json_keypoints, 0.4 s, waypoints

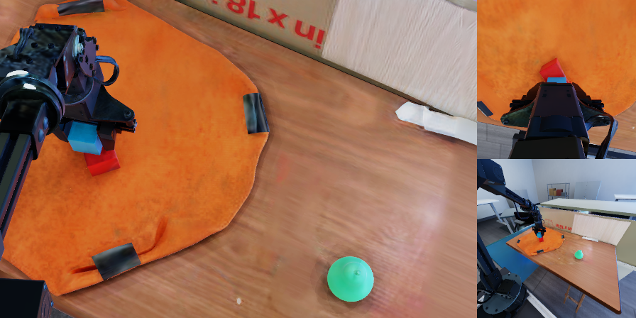R 293 125 51, -1 1 -100, 27 -96 -1, 35. Camera 99 -131 743, 31 16 -94, 45 -89 0
{"arm": {"points": [294.4, 124.7, 170.6, 285.5, 152.0, 50.9, 300.4, 98.8, 50.4]}}

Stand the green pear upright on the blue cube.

{"arm": {"points": [294.9, 123.9, 188.8, 283.0, 161.0, 69.1, 303.4, 88.1, 68.5]}}
